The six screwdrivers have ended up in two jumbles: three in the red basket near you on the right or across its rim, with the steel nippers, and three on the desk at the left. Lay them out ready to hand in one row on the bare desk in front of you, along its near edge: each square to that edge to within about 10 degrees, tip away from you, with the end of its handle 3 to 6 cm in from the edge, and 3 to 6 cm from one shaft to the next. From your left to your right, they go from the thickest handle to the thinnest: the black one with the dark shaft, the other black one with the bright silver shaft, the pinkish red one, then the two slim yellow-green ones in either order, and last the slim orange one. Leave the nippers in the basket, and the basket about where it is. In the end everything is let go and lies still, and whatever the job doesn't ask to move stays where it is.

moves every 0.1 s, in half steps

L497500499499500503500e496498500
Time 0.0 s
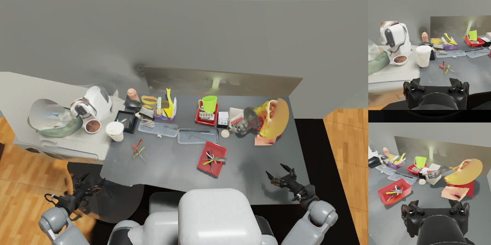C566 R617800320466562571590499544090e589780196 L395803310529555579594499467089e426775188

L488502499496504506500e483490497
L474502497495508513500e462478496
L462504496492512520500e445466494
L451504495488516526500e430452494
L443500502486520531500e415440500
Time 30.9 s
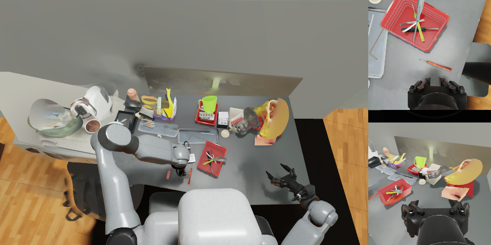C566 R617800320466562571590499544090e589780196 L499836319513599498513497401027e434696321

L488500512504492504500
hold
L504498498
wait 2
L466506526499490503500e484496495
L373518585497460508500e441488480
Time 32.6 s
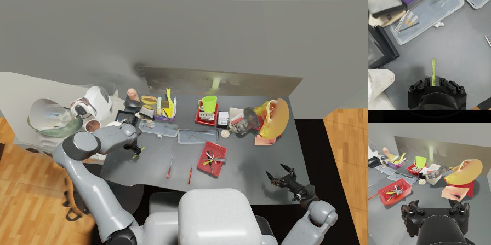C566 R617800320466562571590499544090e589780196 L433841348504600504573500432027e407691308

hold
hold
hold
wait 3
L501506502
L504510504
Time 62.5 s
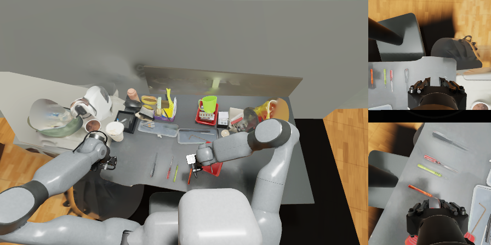C566 R521833329493600504470494595029e583683322 L412791323499600496402500521027e390655254

R631506549500472460500e443448493
R611496543501480466500e456460493
R570492533501490479500e471474495
R530494516502496490500e486488498
R511498508
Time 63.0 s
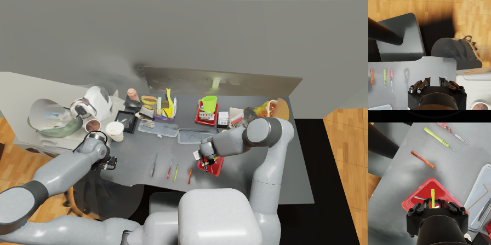C566 R540833336512599505458501591029e575675321 L412791323499600496402500521027e390655254

hold
hold
hold
R497516499
R494530496
R492534493
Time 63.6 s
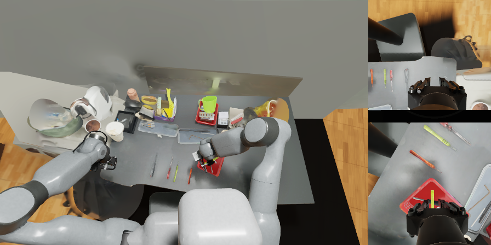C566 R539836336512599505457500590029e574678322 L412791323499600496402500521027e390655254

R495524494
R498520496e508524507
R502518499e512524507
R501518497
R502514499
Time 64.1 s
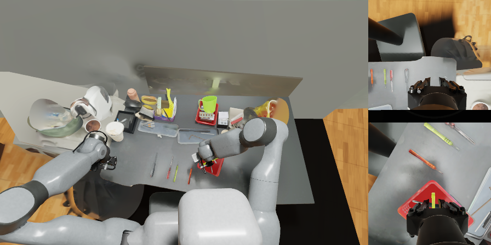C566 R539840336512599505457501590029e574683324 L412791323499600496402500521027e390655254

R502512499
R503512501
R503512501
R503512501
R504510498
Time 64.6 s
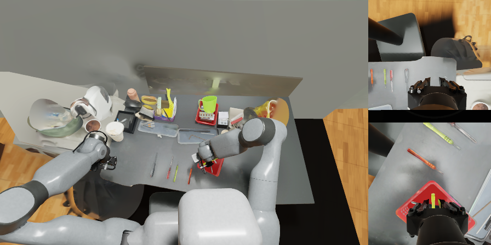C566 R538843336512599505457501590029e574685324 L412791323499600496402500521027e390655254

R504506498
hold
hold
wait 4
R500500500498500501471
R500500500498500501471
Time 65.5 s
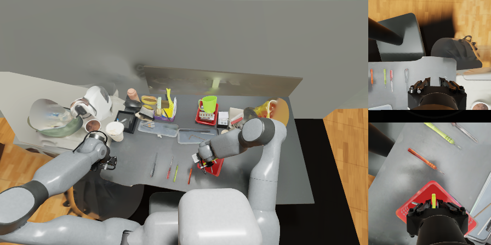C566 R539843336512599504457501590014e574685324 L412791323499600496402500521027e390655254

R501500502500500500481
R500500500500500500492
R500500500500500500492
R500500500500500500492
R500486500
R500472500
R479454490495488509492
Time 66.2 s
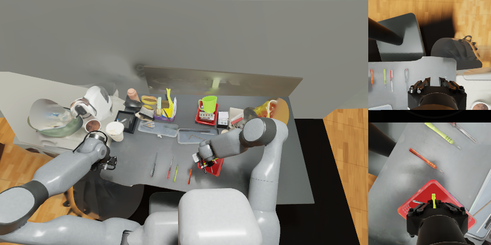C566 R538840335511599504455502589009e574683323 L412791323499600496402500521027e390655254

R459444480491474518492
R453440477496466511492
R452442475501464502492e501464484
R438442464501460502492e494472487
R433442464499462503492
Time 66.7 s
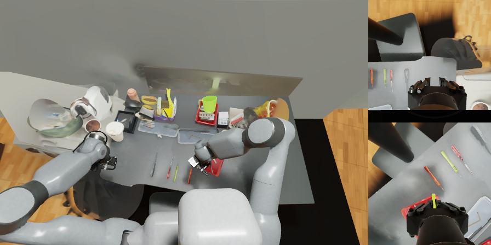C566 R527828329505600502433501574009e575674320 L412791323499600496402500521027e390655254

R435442463500460500492
R434442466503458501492e487478491
R458464478503474501492e505496497
R480486492499494503492
hold
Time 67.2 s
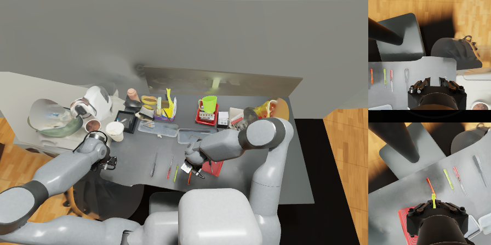C566 R516818323503600504417501555009e572669318 L412791323499600496402500521027e390655254

hold
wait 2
R496506497500496500492e500510504
R488524490498488501492e502532517
R477546480496478502492e505564529
R465564470497470504492e508594538
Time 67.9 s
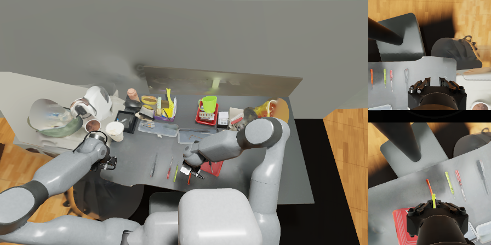C566 R513824322503600504410500544009e573678321 L412791323499600496402500521027e390655254

R457574463498468505492e510614538
R454578460498468505492e511624532
R453576463499472507492e512626523
R457568468499478507492e511614513
R469554473501484506492e510590506
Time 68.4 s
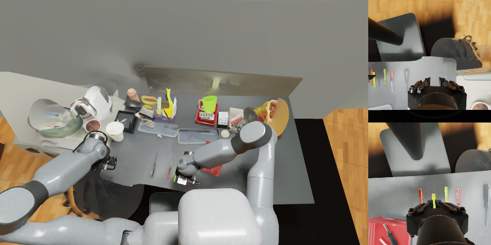C566 R502841316496600506402495519009e575705328 L412791323499600496402500521027e390655254

R480534481500492504492e507558501
R492514488e504526500
R496502497
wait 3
R503504501
R504508500
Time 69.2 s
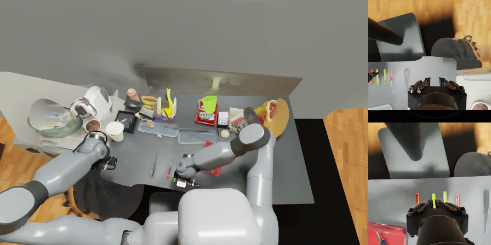C566 R500845314495600506402494517009e576711328 L412791323499600496402500521027e390655254

R506510499
R508510498e516522496
R505506497e520524495
R500508496
R499508498
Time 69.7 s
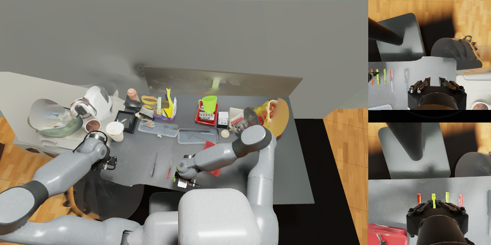C566 R501846314495600506402494517009e578715327 L412791323499600496402500521027e390655254

R500508500
R500508500
R500510500e512524496
R499510498e513526496
R500500500
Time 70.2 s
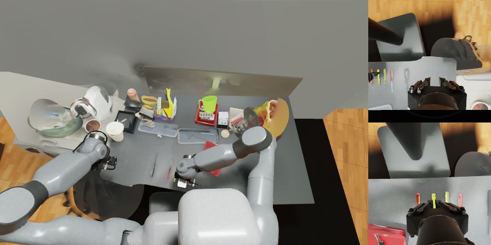C566 R501847314495600506402494517009e580718327 L412791323499600496402500521027e390655254

R500500500
hold
hold
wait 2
R501500497500500500517
R499500498500500500517
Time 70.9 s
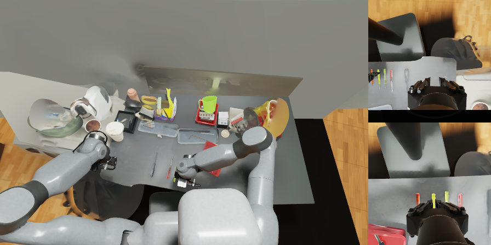C566 R501847314495600506402494517011e580718327 L412791323499600496402500521027e390655254

R502502499500500500514
R507504496499498498505
R508504498
R510504497
R510504497
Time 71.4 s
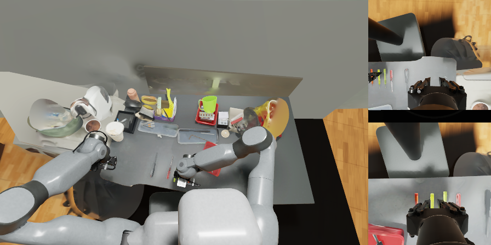C566 R500847315494600506402493517024e581718327 L412791323499600496402500521027e390655254

R510490497
R512476496
R531454514500518500500
R554438532501534502500
R573432544498540501500
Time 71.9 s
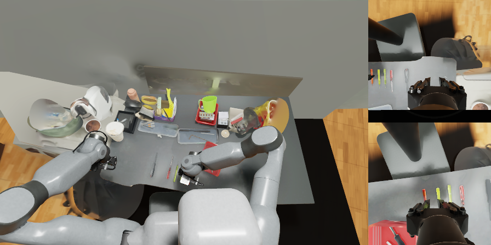C566 R508838316496600505405495531024e589713325 L412791323499600496402500521027e390655254

R579432548498540501500
R548456534499566503500
R516482514496592502500
R497498495491596504500
R496500497493594504500e386340527
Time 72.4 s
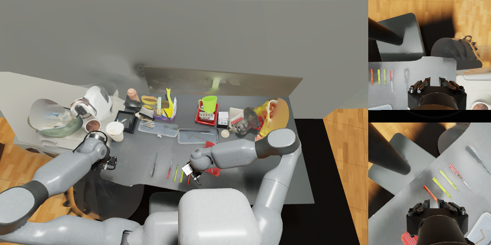C566 R514832317495600500440497580024e599707321 L412791323499600496402500521027e390655254

R515496522497612495500e382342523
R526496534500632491500e405378511
R534496537498648487500e445430505
R539498534496658487500e470462502
R543500528493666486500e480476501
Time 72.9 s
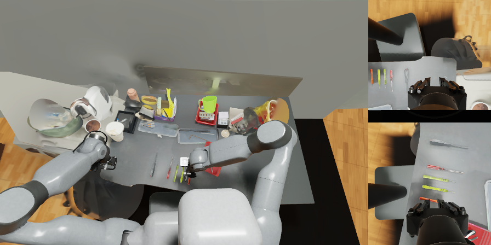C566 R511831317491600498496502600024e587693323 L412791323499600496402500521027e390655254

R546502520488670486500e489488501
R549502514490630485500
R548502507492586484500
R530500498495540489500e496494500
R507500501499508498500e494492501
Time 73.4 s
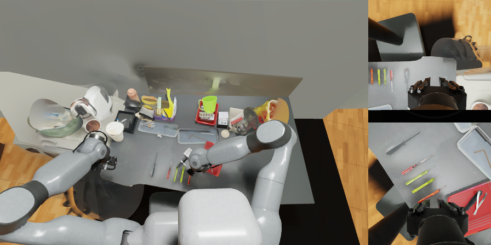C566 R516832318496600497565505576024e587692323 L412791323499600496402500521028e390655254

R502498504
R502498504
R500498504
hold
hold
hold
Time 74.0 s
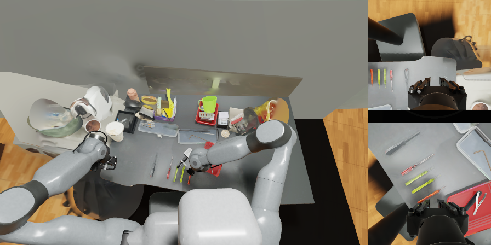C566 R516831319496600497565505576025e588692323 L412791323499600496402500521028e390655254

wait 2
R504500509500508500500e513508498
R520498535503530501500e548530489
R550496560501556502500e595558475
R588500566497574499500e625574456
R620504557493578495500e629576441
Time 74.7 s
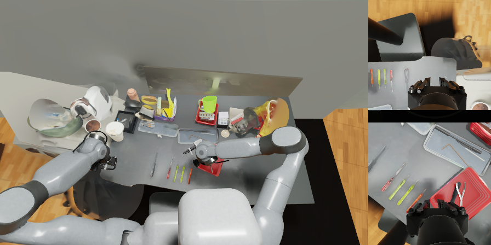C566 R528830331498600500589502545025e603701318 L412791323499600496402500521028e390655254

R622508531489568492500e609564437
R591508513491548495500e574542452
R540506500496522500500e534518474
R512502496498506501500
hold
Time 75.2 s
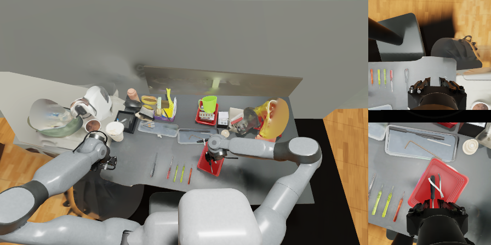C566 R543831334500600496598501520025e616708310 L412791323499600496402500521028e390655254

hold
hold
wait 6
R499522507
R499540512
R499546512
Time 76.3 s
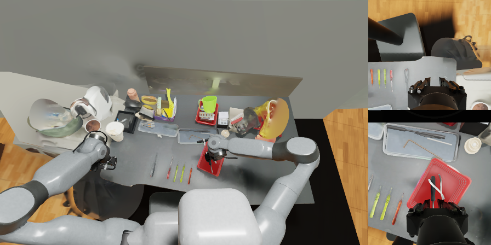C566 R542836335500600495598501519025e615711311 L412791323499600496402500521028e390655254

R499538507
R498524505
R499520503
R499520503
R501520502e500520500
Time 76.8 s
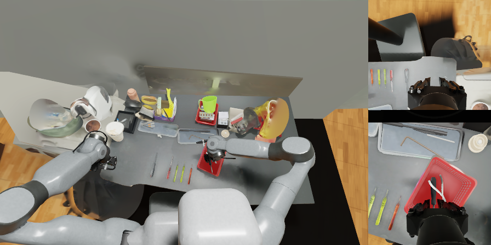C566 R542841336500600495598501519025e613714312 L412791323499600496402500521028e390655254

R501516502e501518497
R501512502
R502512504
R500510504
R499512503
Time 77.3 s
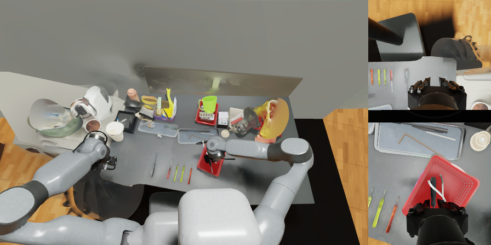C566 R542844335500600495598501519025e613717312 L412791323499600496402500521028e390655254

R499510503
R499506503
hold
hold
hold
R501502502502500499475
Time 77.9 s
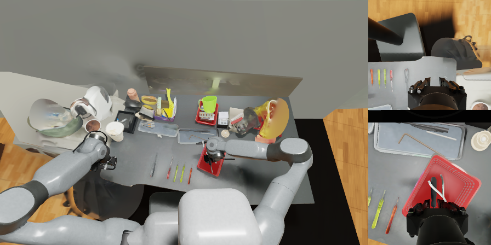C566 R542845336500600495598501519020e613717312 L412791323499600496402500521028e390655254

R501502502502500499475
R499502498500498500485
R499502498500498500488
R499502498500500500488
R499500498500500500488
R495496498
R489490496
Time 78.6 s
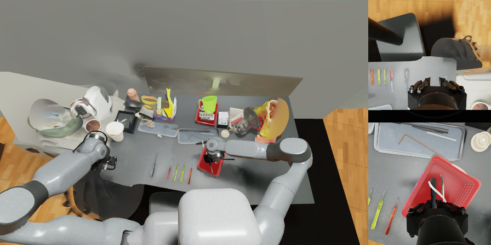C566 R542845336500600496598501520013e613717312 L412791323499600496402500521028e390655254

R487476495
R486466503
R488442508
R495422507
R473422509503484501490
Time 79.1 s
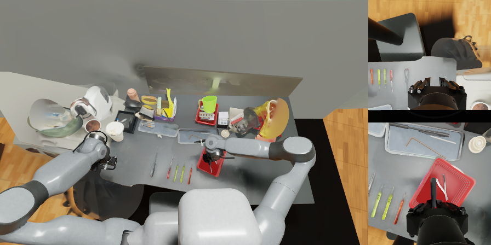C566 R539834334501600494598500522013e612712313 L412791323499600496402500521028e390655254

R450430507503468501490e480472514
R428436502501460502490e460472527
R420436500501460502490
R413436501503460501490
R411436501503460501490
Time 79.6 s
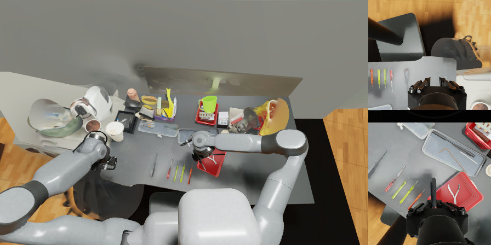C566 R525821333502600494586501550013e604705318 L412791323499600496402500521028e390655254

R445460505503476501490
R479482508504494500490e481474507
R498496505e494480501
R500494504
R499496503
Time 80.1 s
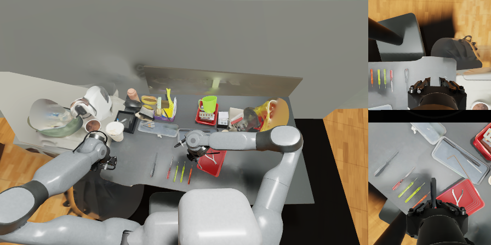C566 R519816333503600496581500559013e597700321 L412791323499600496402500521028e390655254

R499496503
R499496503
R499496503
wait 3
R500500500500454500490
R500500500498406501490
R524494508504374494490e321276468
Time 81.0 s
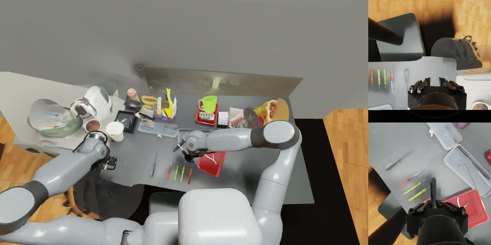C566 R513817333497600497563504578013e588685321 L412791323499600496402500521028e390655254

R542492508505356488490e357336464
R551494499504342485490e388382464
R554496491501338484490e416420470
R552498488500334482490e439446476
R550500489502332481490e455462482
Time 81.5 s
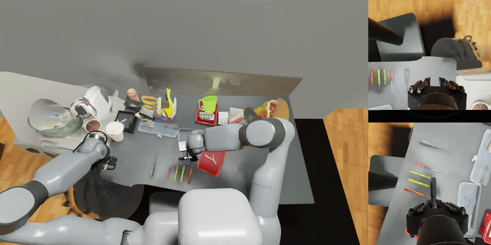C566 R514816336498600502482498598013e571666316 L412791323499600496402500521028e390655254

R547500490500382482490e471476487
R541500493499434485490e483486493
R519500502499484494490
R505500502
R504502504
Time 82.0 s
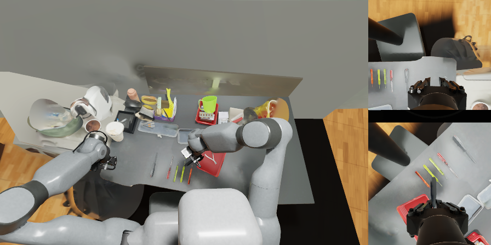C566 R519816335504600502436501577013e568664315 L412791323499600496402500521028e390655254

R504502503
R504502503
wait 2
R496504497500498500490e501504502
R484512490498490501490e503516510
R463520478496482504490e503534521
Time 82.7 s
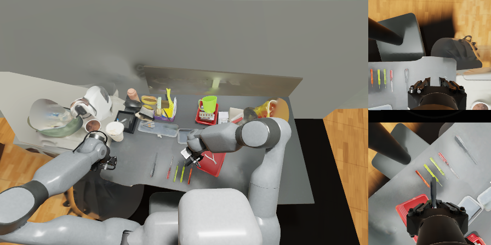C566 R518817335504600502432502573013e568666316 L412791323499600496402500521028e390655254

R445530469495474507490e505552529
R433538464493468508490e506570535
R421544459492464511490e506586539
R413544458493464512490e507598537
R409544460495464513490e508608534
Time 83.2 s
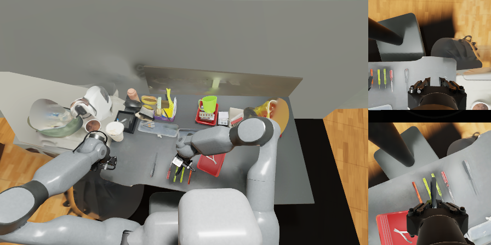C566 R500827328498600499412498548013e569685324 L412791323499600496402500521028e390655254

R405544466496464515490e508618530
R409542474499468516490e511624522
R414540484504474516490e511626513
R424536491504480513490e511624504
R434536502506486513490e512620496
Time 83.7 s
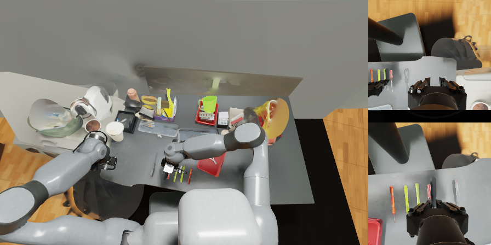C566 R480836326487599502403487522013e570713328 L412791323499600496402500521028e390655254

R445534510507490510490e511612490
R461532515506494508490e510600484
R470528517505498506490e511586481
R484526517506502504490e509570482
R490520512e508552485
